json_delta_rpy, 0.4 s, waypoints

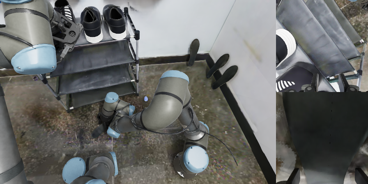R 289 223 2, -26 33 -91, -78 -63 0, 88. L 382 239 660, 54 15 -83, -77 48 -41, 35. Camera -111 -9 1007, 57 -4 -82, -8 -100 -1

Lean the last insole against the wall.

{"right": {"position": {"x": -0.3, "y": 0.0, "z": 5.3}, "rotation": {"roll": 0.0, "pitch": -0.1, "yaw": 0.0}}, "left": {"position": {"x": 0.1, "y": 0.2, "z": 0.1}}}
